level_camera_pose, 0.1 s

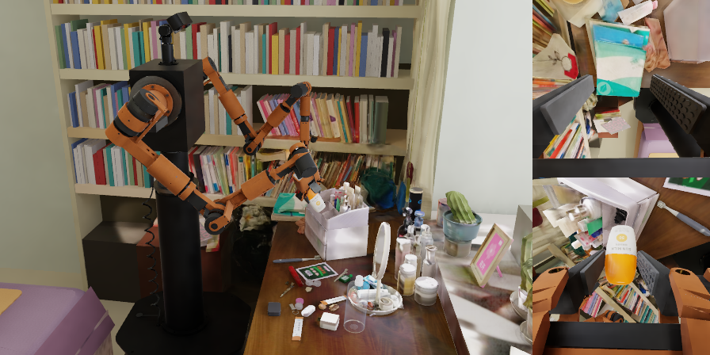R 164 701 1735, 21 72 66, -73 56 -39, 45. L 167 720 2161, 2 100 0, -11 0 -99, 73. Camera 964, 0 34 94, 100 0 0
R541675684521572566427556461045 L542680790502600500489500401073

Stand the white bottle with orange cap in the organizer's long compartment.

R544669699515570570410538481000
